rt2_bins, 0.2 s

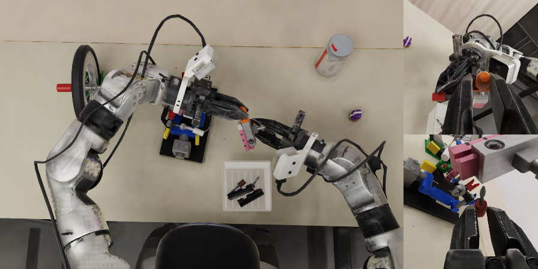R 294 -81 151, 46 87 -20, 65 -17 74, 10. L 295 -47 226, -22 -96 -15, -75 6 66, 12. Camera 72 8 938, 25 1 -97, 5 -100 0

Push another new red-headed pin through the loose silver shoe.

0 128 128 127 128 128 128 255 128 128 128 128 128 128 255
